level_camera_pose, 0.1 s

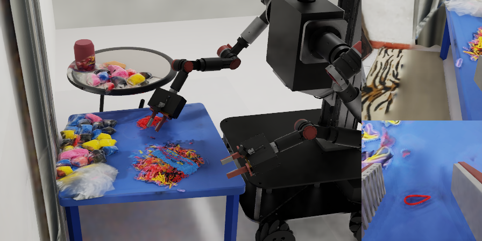R -113 1064 1797, -48 66 -57, -76 0 65, 42. L 156 977 1380, -91 37 -17, -18 -1 98, 70. Camera 1118, 0 50 87, 100 0 0
R472766699452566443424500565042 L539744595409537483482499598070

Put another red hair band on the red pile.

R472769698456567440419500559042
